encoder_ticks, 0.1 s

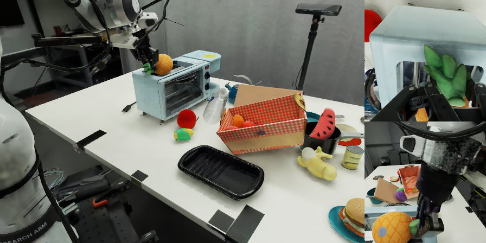R joints 18 11 24 -117 -17 143 33, 493 427 228, 28 12 -95, -36 93 1, 39. Camera 120 -448 505, 44 75 -50, 85 -53 -6
2258,2172,2324,716,1851,3677,2428,39

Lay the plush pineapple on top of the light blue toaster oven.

2270,2185,2315,718,1807,3693,2475,0
